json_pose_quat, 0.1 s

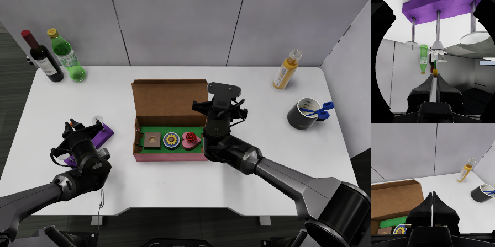R 395 -108 235, 86 -14 -50, -17 -99 -1, 0. L 318 322 191, 75 56 -34, -60 80 -3, 9. Camera -7 -13 853, 45 1 -89, 2 -100 0
{"right": {"position": [0.395, -0.108, 0.235], "rotation": [0.035, 0.863, -0.075, 0.499], "gripper": 0.000}, "left": {"position": [0.318, 0.322, 0.191], "rotation": [0.548, -0.269, 0.773, 0.171], "gripper": 0.009}}

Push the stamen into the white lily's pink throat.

{"left": {"position": [0.317, 0.322, 0.182], "rotation": [0.544, -0.257, 0.778, 0.181], "gripper": 0.002}}
